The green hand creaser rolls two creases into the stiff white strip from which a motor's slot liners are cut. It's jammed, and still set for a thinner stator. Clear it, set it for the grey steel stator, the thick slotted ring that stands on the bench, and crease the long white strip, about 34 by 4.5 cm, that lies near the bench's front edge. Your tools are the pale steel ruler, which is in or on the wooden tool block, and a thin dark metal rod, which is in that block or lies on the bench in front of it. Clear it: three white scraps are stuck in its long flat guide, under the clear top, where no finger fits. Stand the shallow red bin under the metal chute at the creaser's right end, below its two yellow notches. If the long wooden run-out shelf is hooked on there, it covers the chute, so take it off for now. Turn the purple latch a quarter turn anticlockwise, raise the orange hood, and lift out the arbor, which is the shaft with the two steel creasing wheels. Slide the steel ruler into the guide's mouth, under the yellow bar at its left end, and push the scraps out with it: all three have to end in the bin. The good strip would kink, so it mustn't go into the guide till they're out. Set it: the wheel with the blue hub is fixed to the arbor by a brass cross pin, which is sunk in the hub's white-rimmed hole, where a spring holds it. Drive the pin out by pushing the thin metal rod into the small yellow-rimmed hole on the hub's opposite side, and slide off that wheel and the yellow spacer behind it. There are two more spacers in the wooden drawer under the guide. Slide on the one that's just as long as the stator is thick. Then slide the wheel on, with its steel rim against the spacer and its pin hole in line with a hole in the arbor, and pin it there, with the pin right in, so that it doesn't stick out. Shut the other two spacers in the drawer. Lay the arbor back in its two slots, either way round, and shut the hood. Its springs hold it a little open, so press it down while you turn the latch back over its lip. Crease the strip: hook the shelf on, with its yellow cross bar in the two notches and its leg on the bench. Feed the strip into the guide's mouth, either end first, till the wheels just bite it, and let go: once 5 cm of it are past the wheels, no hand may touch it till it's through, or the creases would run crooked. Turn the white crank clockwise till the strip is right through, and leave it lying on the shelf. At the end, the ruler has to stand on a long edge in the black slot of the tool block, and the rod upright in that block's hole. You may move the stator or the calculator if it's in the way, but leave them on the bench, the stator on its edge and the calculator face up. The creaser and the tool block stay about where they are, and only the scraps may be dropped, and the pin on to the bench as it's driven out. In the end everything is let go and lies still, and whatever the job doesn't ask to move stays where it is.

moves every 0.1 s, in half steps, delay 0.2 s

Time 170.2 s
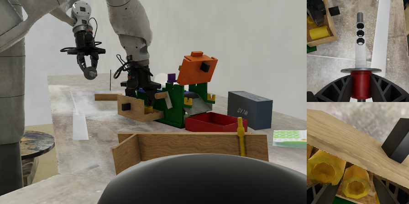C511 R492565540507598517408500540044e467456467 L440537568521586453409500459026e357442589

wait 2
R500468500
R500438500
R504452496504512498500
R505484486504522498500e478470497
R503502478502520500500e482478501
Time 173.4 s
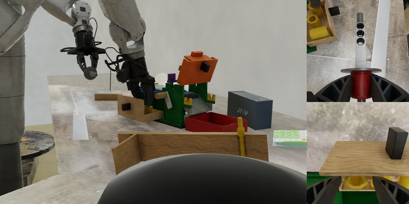C511 R495557529520597517436499577044e459444461 L440537568521586453409500459026e357442589

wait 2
R502512500
R504524502500502500500
R504532504
R502532506
R502520504
R500508502500500500476
R500500502500500500476
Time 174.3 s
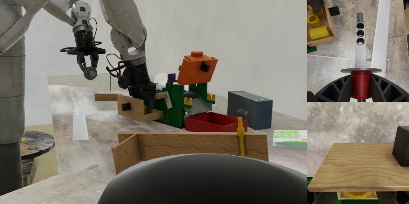C511 R496563529520596517437499578044e461447463 L440537568521586453409500459026e357442589

R498502500500500500487
R498502500500500500487
R498502500498500500487
R498476500
R498452500
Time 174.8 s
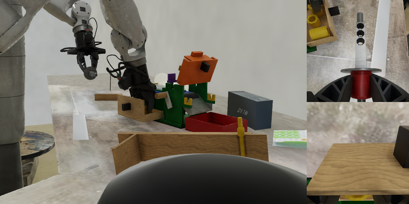C511 R496563530521596517437499578034e461446463 L440537568521586453409500459026e357442589

R500430506
R498426504
R500422504
R500424504
R496450506509508511490
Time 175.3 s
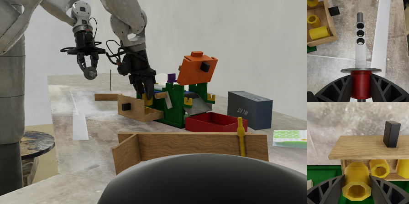C511 R496550529520597516437500578034e457441459 L440537568521586453409500459026e357442589

R490476507516516525490
R490488505516520531490
R492490503514522531490
R492490503514520529490
R494492502516520529490
